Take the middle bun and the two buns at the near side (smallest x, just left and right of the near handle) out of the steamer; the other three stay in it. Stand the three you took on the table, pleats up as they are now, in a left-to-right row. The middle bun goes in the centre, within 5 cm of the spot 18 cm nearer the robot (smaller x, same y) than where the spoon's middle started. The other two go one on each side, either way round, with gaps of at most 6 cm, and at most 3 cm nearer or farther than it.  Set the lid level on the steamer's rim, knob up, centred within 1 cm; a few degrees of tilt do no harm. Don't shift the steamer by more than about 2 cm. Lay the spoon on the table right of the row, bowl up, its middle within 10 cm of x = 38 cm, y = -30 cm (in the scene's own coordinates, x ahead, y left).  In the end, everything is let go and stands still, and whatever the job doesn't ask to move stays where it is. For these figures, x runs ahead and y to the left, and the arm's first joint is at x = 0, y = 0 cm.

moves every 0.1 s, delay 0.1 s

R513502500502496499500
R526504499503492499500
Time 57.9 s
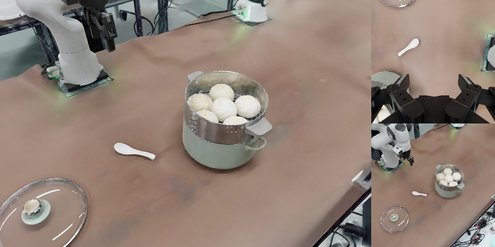C546 R444601419501600497438503579085e371519513

R540507499505488498500
R549510498507486498500
R554513496508485498500
R555514494508485499500
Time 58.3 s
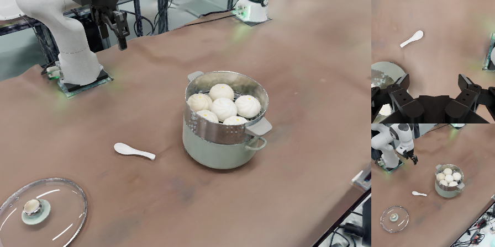C546 R454601420504600500429503571085e373516507

R555514493508485499500
R554514494508486499500
R554513495508485498500
R554513495508485498500
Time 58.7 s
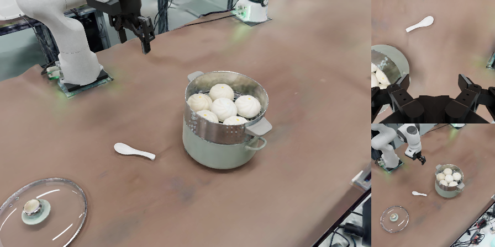C546 R468604419505600506420500560085e382512496

R554512495508485498500
R554512495508485498500
R555513496508485498500
R555513496508485498500
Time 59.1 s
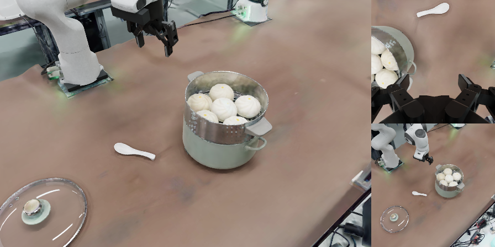C546 R482606419506599512412499547085e392511486

R554513497508485499500
R554513497508485499500
R553512498509485499500
R553512499509485499500
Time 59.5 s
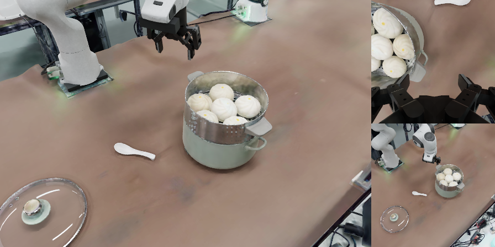C546 R498609419506598519405499532085e404512477

R552512499509485499500
R553512499509485499500
R553512499509485499500
R552512499509485499500
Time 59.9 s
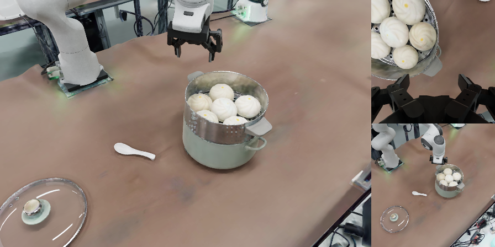C546 R512611419504597525402499518085e415516469

R539510499508489499500
R535511499507489499500
R530512500507490499500
R528511501507490499500
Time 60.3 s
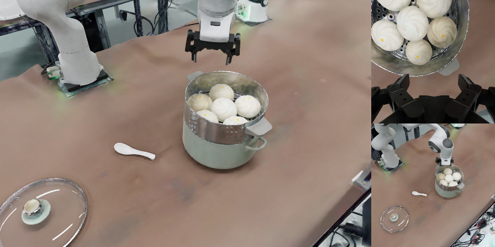C546 R521614418502596529400499507085e424520463

R525510502507491499500
R520512502505494499500
R515513501504496499500
R511513502504498500500
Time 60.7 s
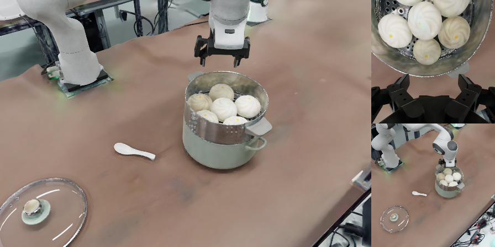C546 R525617418500595532400500502085e428523460

R510512503503498500500
R510512503503499499500
R511512503503499499500
R511511502503499499500
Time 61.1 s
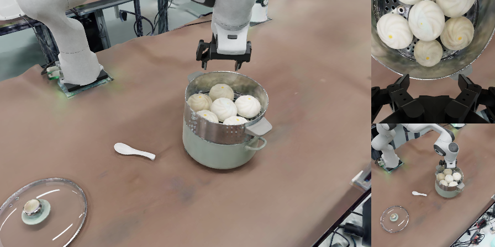C546 R526619418499595533400499502085e430524459

R511509501
R510507501
R509506501
R508505502
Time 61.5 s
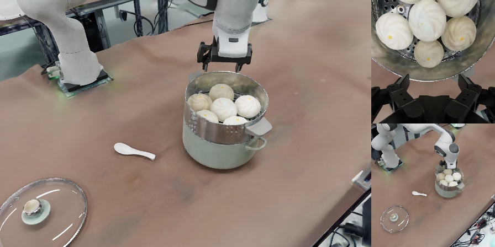C546 R526620418499594533400498502085e431525458

R508505502
R507505501
R505504500
R503502500
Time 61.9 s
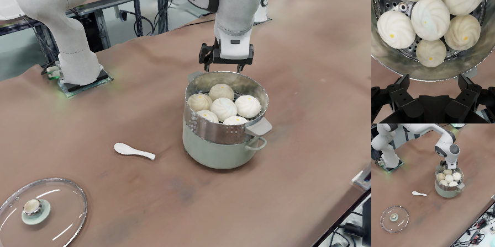C546 R528621419500594535400499501085e432526458

hold
hold
R499498500
R498498500
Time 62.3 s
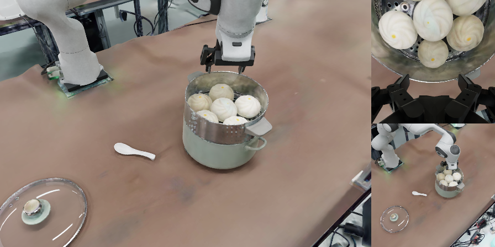C546 R529622418500594535400500501085e433527457

R498499500
R498499500
R498499500
R498499500
R498499500
R498499500
R500511500500502500500
R501522500500503500500
R502535500500503500500
R501543501
R500536502
R500533502
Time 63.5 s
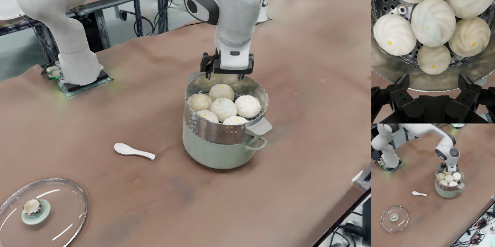C546 R529631418501594535400500503085e434528456

R501527502
R501524502
R501521502
R500519502
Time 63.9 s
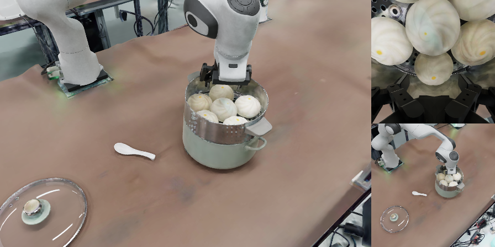C546 R529637418501594535400499504085e436530455

R500517502
R500516502
R500516502
R500516502
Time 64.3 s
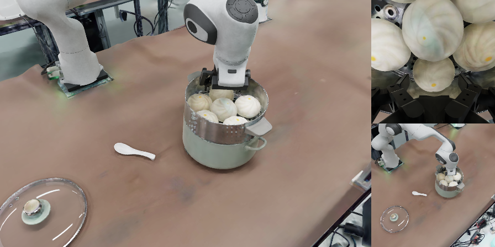C546 R529640418501594535400499504085e437531454

R500516502
R500513502
R501510502
R501507502
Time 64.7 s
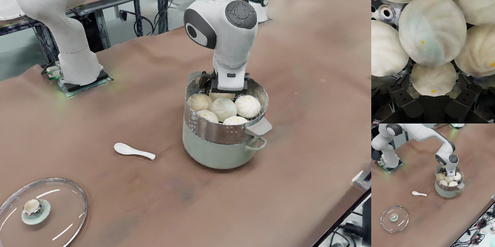C546 R529643418501594535400499504085e438532453

R501505502
R501505502
R500505502
R500505502
R499504501
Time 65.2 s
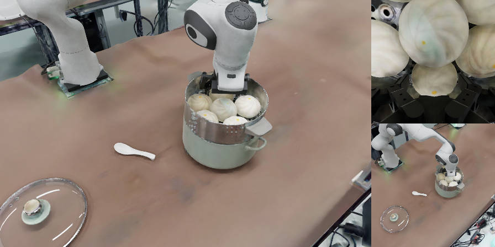C546 R529644418501594535400500504085e438532453

R500502501
hold
hold
hold
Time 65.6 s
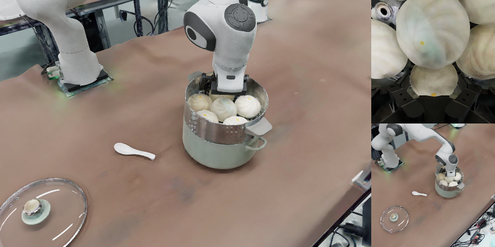C546 R529645418501594535400500504085e438532453

R500499500500500500460
R500499500500500500460
R500499500500500500460
R499499500500500500461
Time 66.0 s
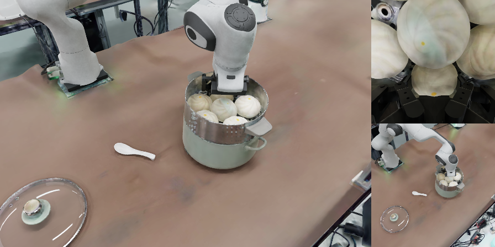C546 R529644418501594535400500504066e438532453

R499491500500500500464
R499483500500500500464
R499470500500500500464
R499457500
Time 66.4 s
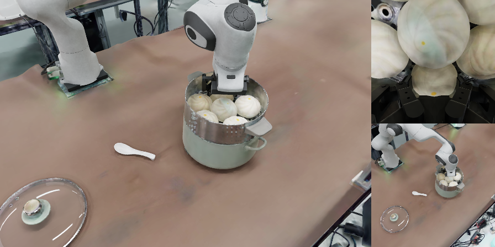C546 R530643418502594534400501504066e437531454

R498443499
R497433499
R495432499
R495436499
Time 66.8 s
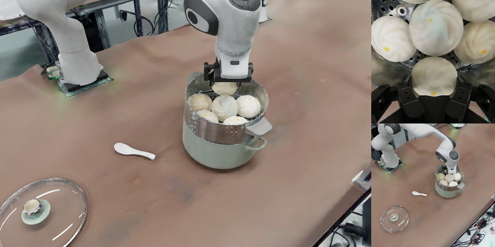C546 R531629417503594535400502502066e434528456

R494456500500502503490
R494474500500502503490
R494489500500502503490
R494496499500502504490
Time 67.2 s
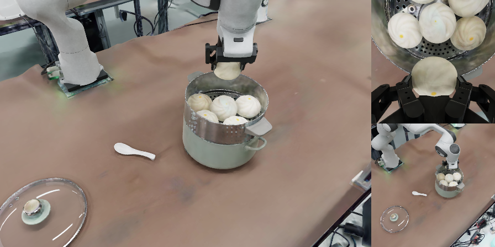C546 R531618418504594535400503502066e431526457

R494496499500502504490
R494496499500502504490
R496496498499502503490
R497496497
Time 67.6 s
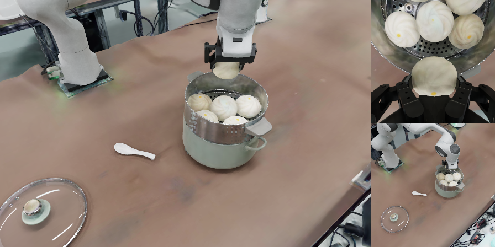C546 R530618418502593536400501504066e431526457

R498497497
R499498498
R499498499
hold
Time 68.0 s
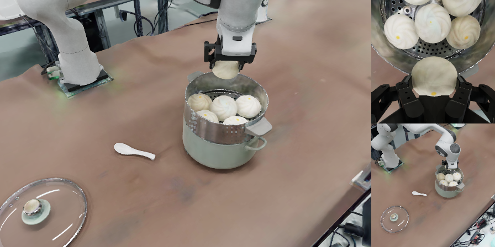C546 R529617417501594534400500504066e431526457

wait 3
R487500505500497500490
R474500509500495500490
R461500513500493499490
R451500516500491499490
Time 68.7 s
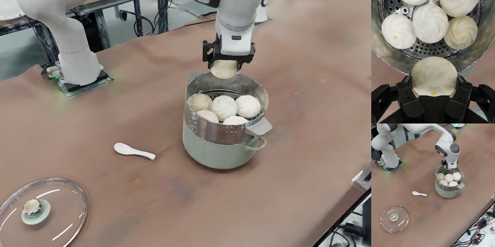C546 R526617418499594535400499502066e429524459

R446500518500490498490
R445500519500490498490
R445501519499490498490
R447502519499491498490
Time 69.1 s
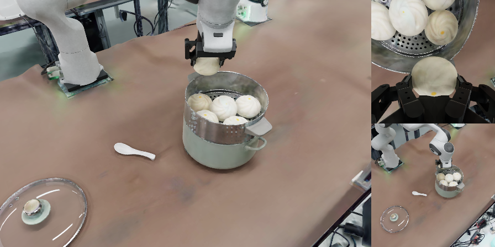C546 R512617422495593535400498493066e421519463

R448505518499491497490
R449508517499490497490
R450512516498490497490
R451516515498490496490
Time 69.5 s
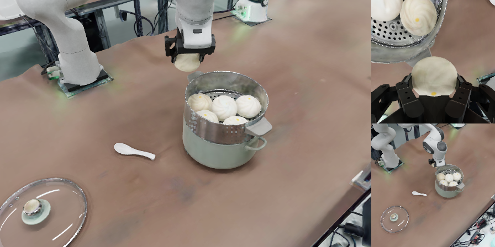C546 R496618427491593535401497483066e412514470

R453521514498490496490
R454524514498490496490
R457529512499490496490
R459531511499490496490
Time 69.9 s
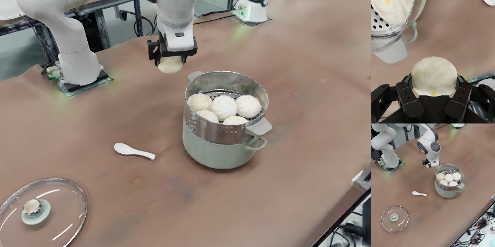C546 R483625430488593534403497474066e407513474

R462534510499491496490
R464536509499491496490
R466536509498491496490
R466536509498491496490
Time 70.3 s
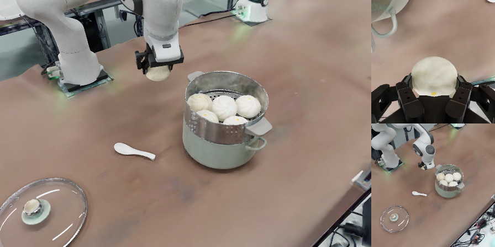C546 R475634433486593534406498467066e405512476

R466536509499491496490
R466535508499491496490
R466535507499491497490
R467536507499491497490
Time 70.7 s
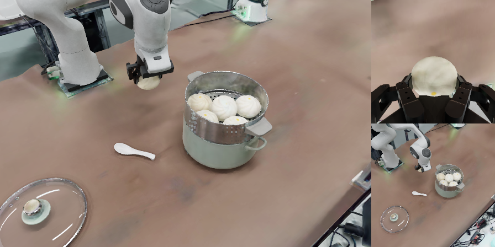C546 R466645435483593533409498459066e405512475

R470539506499490497490
R473542505499490497490
R477546504499492497490
R482548502500495498490
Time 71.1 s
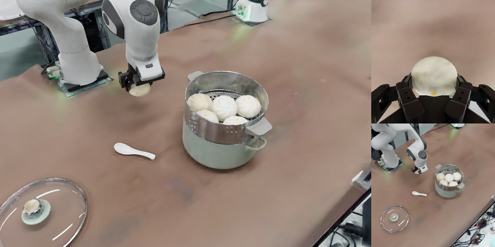C546 R457656438482594529413498451066e407512474

R487540500500497498490
R491537498
R494534496
R496532496
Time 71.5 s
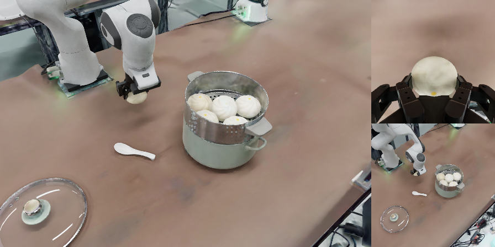C546 R455664439482594529413498450066e410514470

R496529496
R496524496
R497521496
R498519496
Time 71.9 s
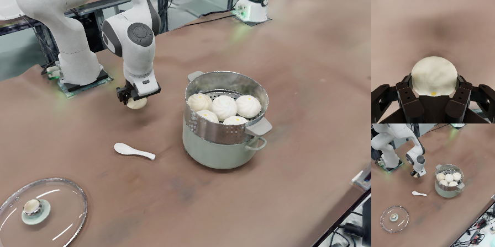C546 R454670439481594529414498450066e414516466

R498518495
R498519495
R499519496
R499519496
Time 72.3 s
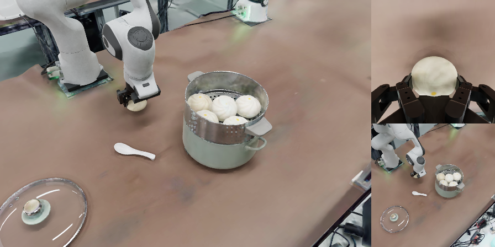C546 R454673439481594529414498449066e416517464

R499516496
R500513495
R500511495
R501510495
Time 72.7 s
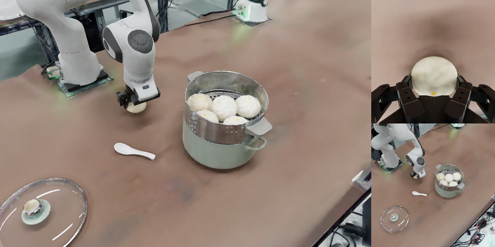C546 R453674439481594529414498449066e417517463

R501509495
R501509495
R500509496
R500507497
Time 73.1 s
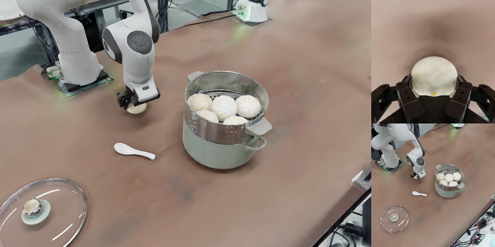C546 R453675438482594529414499449066e418518462

R501504498
R502501499
R503499500
R502498500
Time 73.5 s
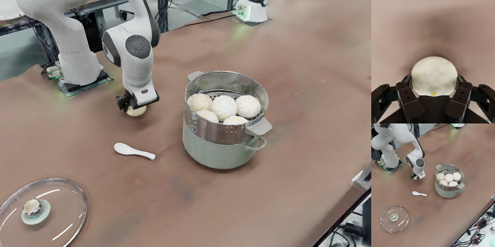C546 R454677437483594529414500449066e419519461

R501498501
R500499502
R500499502
R500499502
R500499502
R500499502
R500499502
R499499502
R499499501
R499499501
R499499501
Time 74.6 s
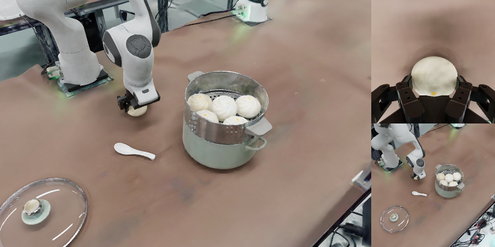C546 R454677438483594529414500449066e419519461

R499499501501500500519
R499498501501500500519
R499484501500500500519
R499469500500499500513
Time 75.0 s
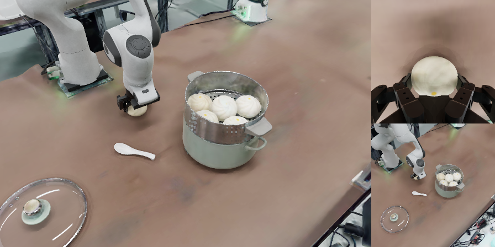C546 R454676438482594530414500449084e417518463

R502447498
R506428494
R514418488
R520416483497500500500
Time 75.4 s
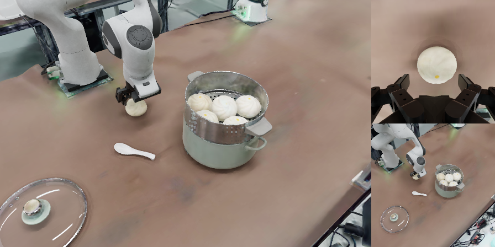C546 R456662438483593533414502448085e411515469

R524420478496497501500
R527427476496493502500
R529432474496489502500
R530435474497487503500
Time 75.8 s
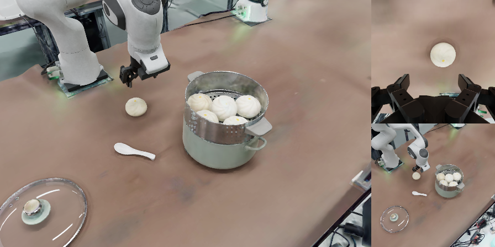C546 R467636433483594531418504443085e402511478

R532441473497485503500
R533445471497484503500
R534458469497485503500
R535470468497486503500
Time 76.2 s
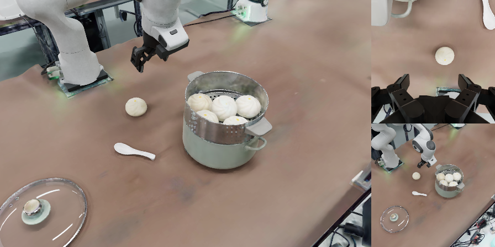C546 R478619427480594526427504431085e404512477

R526486473498489504500
R527495472499490504500
R529497470499490505500
R534498466498489504500
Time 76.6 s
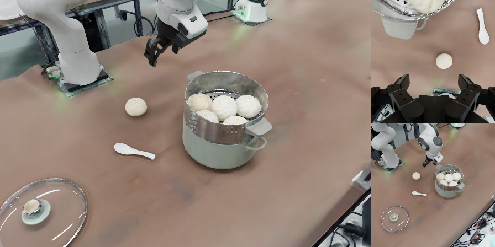C546 R487615422477594524435504425085e410514472

R538498465498489504500
R540500464498489504500
R540501464498489504500
R541502463498489504500
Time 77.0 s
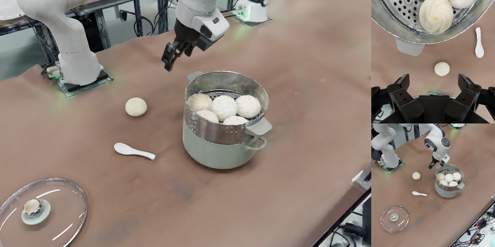C546 R497614417475594522442504419085e418517466

R541502463498489504500
R540506464497489503500
R539511464497488503500
R528522470497491503500
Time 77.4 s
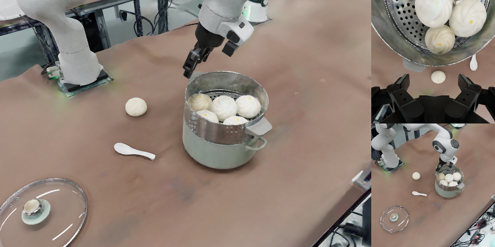C546 R509616410473594519451503413085e428523459

R518531476498495503500
R505537482498498503500
R498540486497499502500
R493538488496499502500
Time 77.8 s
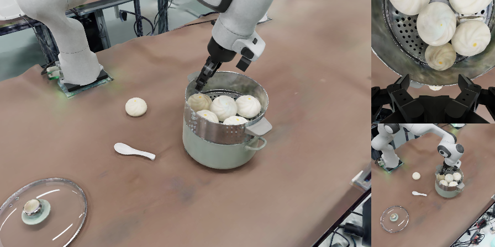C546 R514626407470594519454504411085e435529455

R488535491496499501500
R488525491496499501500
R488522491496499501500
R489519490496499500500
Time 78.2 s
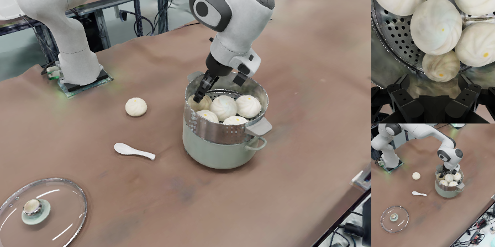C546 R512635408469593519455504411085e436531454

R490519489495499500500
R491517489496499500500
R492516489496499501500
R494514489496500501500
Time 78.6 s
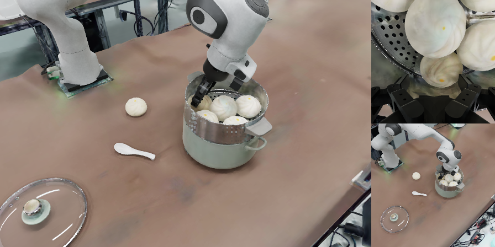C546 R511639409470593519455503411085e436531453

R495515488496500501500
R495515488496500500500
R495517489496500500500
R495517490496500500500
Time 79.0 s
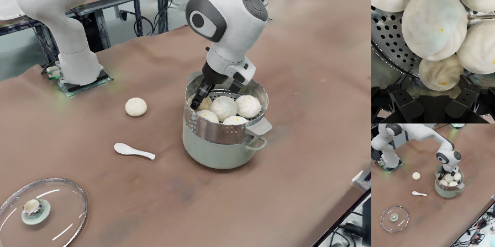C546 R511641408470594518455503411085e437531453

R495515491497500501500
R495513492497500501500
R496512492497500501500
R496511493497500501500
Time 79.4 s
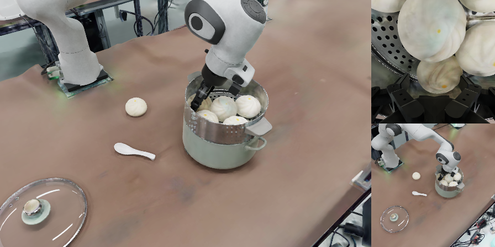C546 R510642407470594518455502411085e437532453

R496511493497500501500
R496511493497500501500
R497510494
R498506496
R500501497
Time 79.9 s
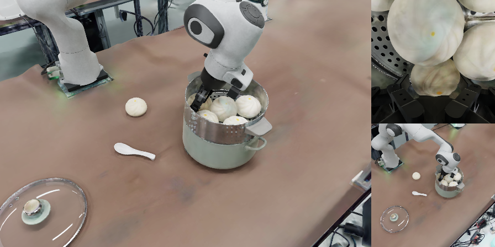C546 R509646406469594516456501410085e437532452

R501495498
R501493498
R501493498
R501493498
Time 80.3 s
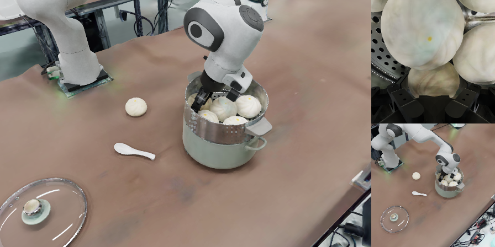C546 R509647406469594516455500411085e437533452

R500493499
R500494500
R499496501
R498497501
